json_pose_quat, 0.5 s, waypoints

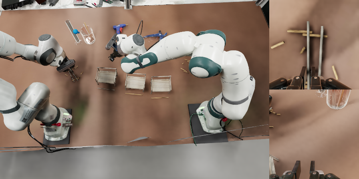R 401 147 128, 24 52 -82, 86 -51 -8, 20. L 354 466 16, -14 -9 -99, -54 84 0, 11. Camera -224 12 1145, 34 -2 -94, -5 -100 0
{"right": {"position": [0.401, 0.147, 0.128], "rotation": [0.180, -0.835, -0.461, -0.241], "gripper": 0.020}, "left": {"position": [0.354, 0.466, 0.016], "rotation": [0.081, 0.282, -0.956, 0.023], "gripper": 0.011}}

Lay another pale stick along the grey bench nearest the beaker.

{"left": {"position": [0.354, 0.465, 0.041], "rotation": [0.084, 0.284, -0.955, 0.028], "gripper": 0.000}}
